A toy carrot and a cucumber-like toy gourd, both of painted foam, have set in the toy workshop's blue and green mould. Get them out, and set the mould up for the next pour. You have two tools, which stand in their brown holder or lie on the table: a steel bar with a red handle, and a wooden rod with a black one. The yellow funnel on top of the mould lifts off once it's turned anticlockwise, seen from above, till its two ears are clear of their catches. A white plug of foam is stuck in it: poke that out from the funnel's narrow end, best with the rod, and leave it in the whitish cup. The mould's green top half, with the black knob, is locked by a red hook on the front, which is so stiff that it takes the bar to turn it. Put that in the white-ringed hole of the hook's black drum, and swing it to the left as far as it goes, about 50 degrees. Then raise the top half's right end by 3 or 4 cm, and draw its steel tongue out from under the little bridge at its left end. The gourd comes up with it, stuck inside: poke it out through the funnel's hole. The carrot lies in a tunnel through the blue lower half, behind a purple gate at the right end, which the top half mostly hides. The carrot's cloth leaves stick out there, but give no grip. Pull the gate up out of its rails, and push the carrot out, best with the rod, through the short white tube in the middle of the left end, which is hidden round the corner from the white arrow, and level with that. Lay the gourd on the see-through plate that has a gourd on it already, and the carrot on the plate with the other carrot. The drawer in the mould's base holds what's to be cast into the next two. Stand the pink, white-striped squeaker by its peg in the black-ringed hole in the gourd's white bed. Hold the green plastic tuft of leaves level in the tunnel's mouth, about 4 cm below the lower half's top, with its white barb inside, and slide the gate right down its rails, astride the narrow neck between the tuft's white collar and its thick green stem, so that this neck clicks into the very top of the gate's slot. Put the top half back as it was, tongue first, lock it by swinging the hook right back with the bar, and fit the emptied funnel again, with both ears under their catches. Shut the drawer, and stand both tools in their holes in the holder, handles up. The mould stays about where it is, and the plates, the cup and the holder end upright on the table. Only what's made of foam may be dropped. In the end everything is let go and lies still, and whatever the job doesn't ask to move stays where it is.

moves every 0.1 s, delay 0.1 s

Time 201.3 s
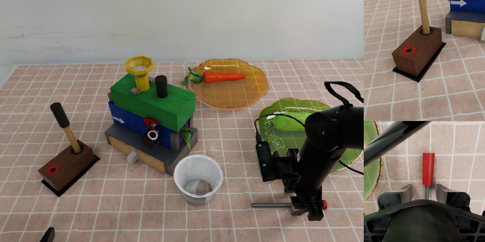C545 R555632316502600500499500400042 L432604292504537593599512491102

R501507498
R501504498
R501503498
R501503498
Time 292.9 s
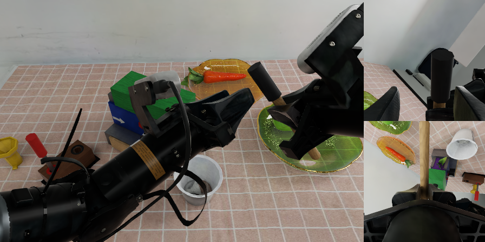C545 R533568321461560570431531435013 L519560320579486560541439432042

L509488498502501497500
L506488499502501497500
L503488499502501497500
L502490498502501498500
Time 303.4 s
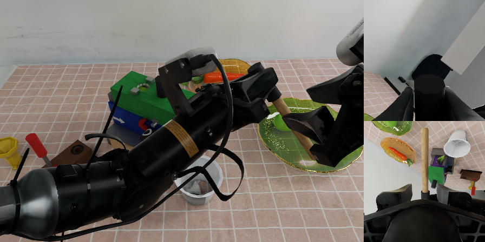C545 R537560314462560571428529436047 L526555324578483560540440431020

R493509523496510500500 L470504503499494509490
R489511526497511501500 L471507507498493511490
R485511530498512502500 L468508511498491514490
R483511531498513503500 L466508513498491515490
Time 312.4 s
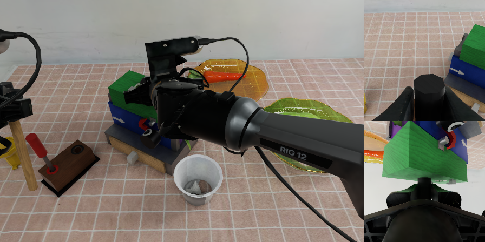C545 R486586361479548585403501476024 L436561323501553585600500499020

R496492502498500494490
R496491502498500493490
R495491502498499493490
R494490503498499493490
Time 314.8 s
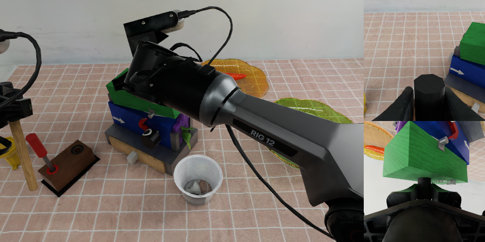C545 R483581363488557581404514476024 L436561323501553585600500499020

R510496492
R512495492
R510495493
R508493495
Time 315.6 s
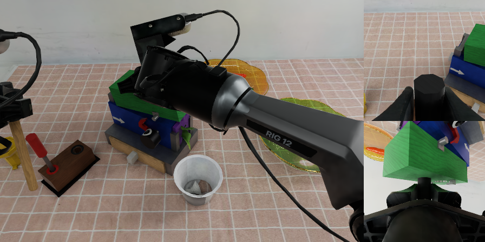C545 R485581361486557581404513475024 L436561323501553585600500499020

R508485495
R507485495
R507486496
R507486496
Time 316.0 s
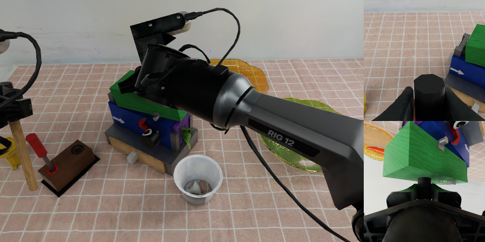C545 R486581361487558581404514474024 L436561323501553585600500499020

R506486497
R506486497
R506486497
R506486497
R506487497
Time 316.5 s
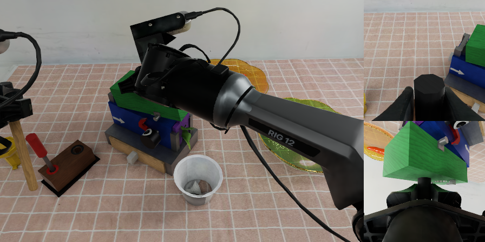C545 R486581361487558581405515474024 L436561323501553585600500499020

R505488497
R503489498
R501489499
R500490499
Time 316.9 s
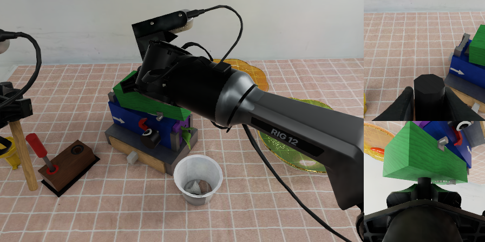C545 R487580360489559580405516475024 L436561323501553585600500499020

R500490499
R500490499
R500490499
R500490499
R500490499
R499491499
R499494500
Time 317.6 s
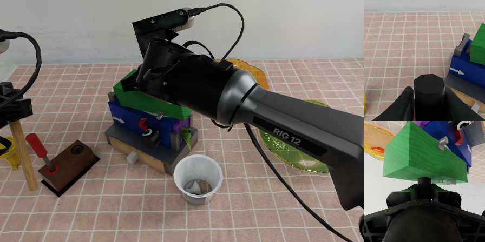C545 R488579360489558581404516475024 L436561323501553585600500499020

R499496500
R499496500
R498496500
R498496500
R499496500
R498496500
R498496500
R498496500
R499496500
R499496500
R499490500
R499485499
R500480499
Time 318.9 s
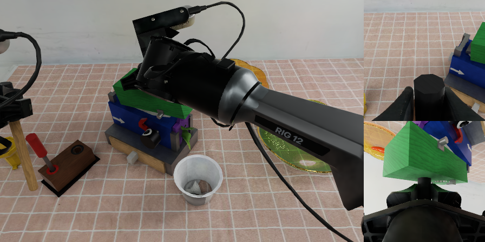C545 R488578360489558581404515475024 L436561323501553585600500499020

R500479499501500502490
R501479499
R501479499
R501479499501500502490
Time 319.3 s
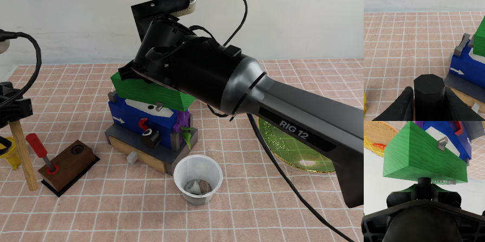C545 R488572360488558581404515476024 L436561323501553585600500499020

R501479500
R500486500
R499492501
R499498502
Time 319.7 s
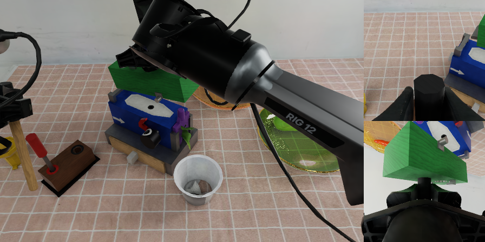C545 R489566359488557581404514476024 L436561323501553585600500499020

R498499502
R498499502
R498499502
R498500502
R498500502
R498500502
R498500502
R498500502
R498500502
R498500502
R512497508503501501490
R526495514506502501490
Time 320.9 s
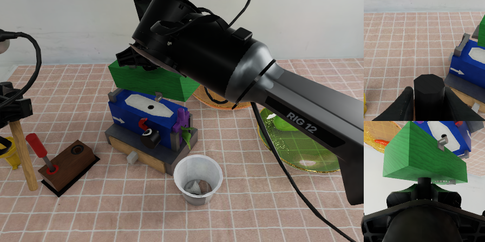C545 R489566359488557581404514476024 L436561323501553585600500499020

R531494516506503500490
R538490517508503500490
R541488515508503500490
R536490511507502501490
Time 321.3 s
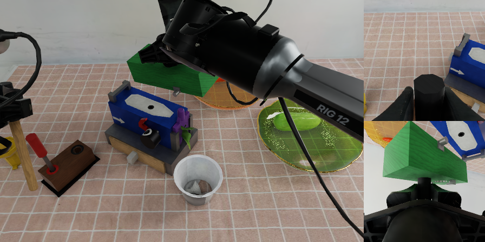C545 R499566363491554584404516479024 L436561323501553585600500499020

R534492509507502501490 L510492508503503499490
R534495506506501500490 L519484517507505499490
R535497505506501500490 L526476524509507499490
R526497504505500500490 L521479520508505499490
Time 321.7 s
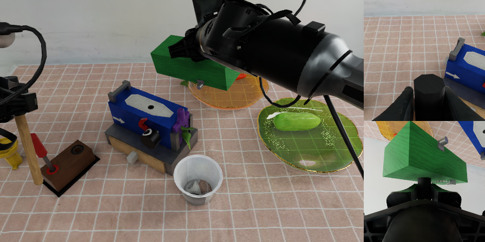C545 R511565366492549587403517482024 L439559325503551586600500496020

R526498504504500500490 L524479518509506498490
R528500503504499500490 L529480519509507498490
R533502502504499500490 L534475521510508497490
R526501502 L526480516508506498490
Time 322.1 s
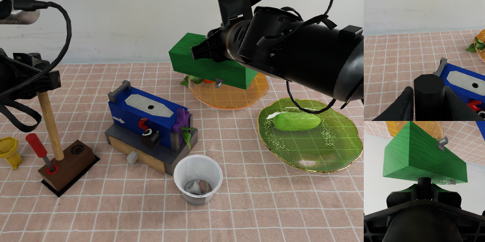C545 R520565367492545589403518482024 L447554332510545589599499490020

R527502502 L528481514508507497490
R528504502502499499490 L533482514508508497490
R533506502 L539479515509510496490
R526504501 L530483511507507497490
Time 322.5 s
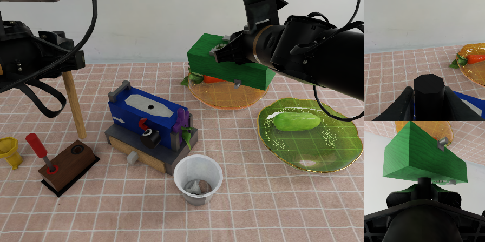C545 R530567368492544590404519482024 L457549337518538591598498482020

R526505501502499499490 L532485510507508497490
R527506500 L536486511506509497490
R531508500 L543486513507511497490
R524506500501499500490 L533489509505508497490
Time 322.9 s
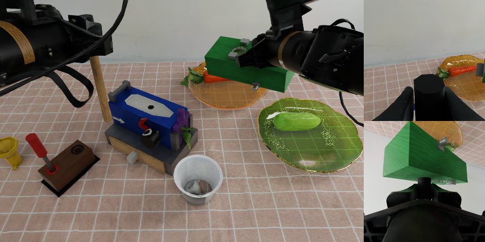C545 R540569368492543590404521482024 L467545342526532591596497473020

R525507498 L534490508505508497490
R527508496501498501490 L538492508505509497490
R532510495 L545492509506511496490
R524508496 L534493506505509497490
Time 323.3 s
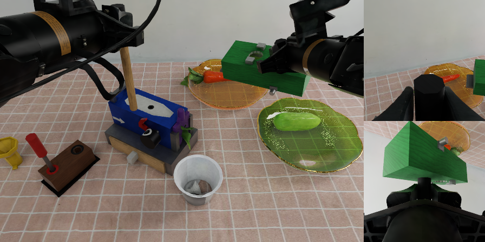C545 R549572367491542590404521480024 L479544345535528589593496465020

R523509494500499501490 L535494505504509496490
R524510491 L539494505504510496490
R529512488500498502490 L546494505505512496490
R523509491 L535495502504509497490
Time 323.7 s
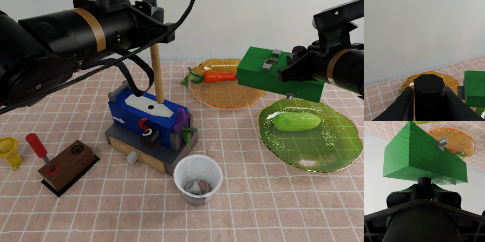C545 R557575365489542590405522479024 L490543348544524587590495456020

R522511489500499503490 L535496501504509496490
R522513487500498503490 L539496500504510495490
R526516484500498504490 L546496500504511494490
R520513488500499503490 L535496499503509495490
